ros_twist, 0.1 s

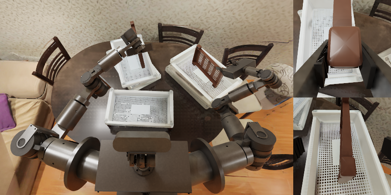R 597 -508 400, 70 36 -62, 51 -86 8, 96. L 710 59 406, 65 8 -76, 23 -97 9, 27. Camera -126 -25 1325, 45 2 -89, 2 -100 -2

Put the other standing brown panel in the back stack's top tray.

right_twist: {linear: {x: 0.000, y: 0.000, z: 0.000}, angular: {x: 0.00, y: 0.00, z: 0.00}}
right_gripper: {position: 0.096}
left_twist: {linear: {x: 0.023, y: -0.014, z: -0.078}, angular: {x: 0.20, y: 0.04, z: -0.21}}
left_gripper: {position: 0.000}
